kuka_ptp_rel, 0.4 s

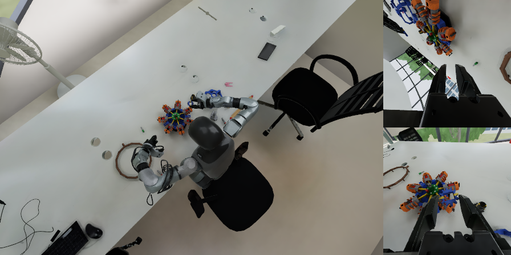R joints -14 -75 17 -25 75 15 5, 298 -144 141, 71 54 -45, 53 -83 -16, 38. L joints -118 96 -125 -3 47 -38 18, 285 169 151, 42 -63 -65, 11 75 -66, 17. Camera -76 196 1235, 23 -20 -95, -68 -74 -1

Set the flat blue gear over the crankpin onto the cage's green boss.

R: PTP_REL {A1 -23.37, A2 14.64, A3 14.05, A4 7.86, A5 -13.00, A6 10.66, A7 5.02}
R: GRIP(0.0)
L: GRIP(17.2)
